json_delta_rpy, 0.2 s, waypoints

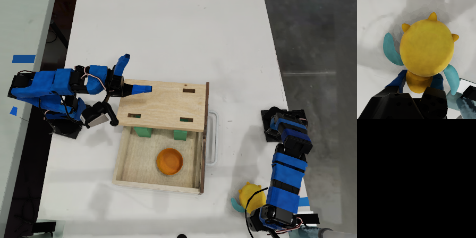R -265 -227 24, -8 3 -100, 41 -91 -6, 41. L 12 56 210, 4 -99 -15, -6 14 -99, 99. Camera -252 -31 635, 39 2 -92, 4 -100 -1

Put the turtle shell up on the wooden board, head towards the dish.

{"right": {"position": {"x": 0.5, "y": -0.2, "z": 7.0}, "rotation": {"roll": -0.1, "pitch": -0.4, "yaw": 0.3}, "grip": 0.21}, "left": {"position": {"x": 0.2, "y": -0.2, "z": -1.7}, "rotation": {"roll": -0.3, "pitch": 0.9, "yaw": 0.1}, "grip": 0.88}}
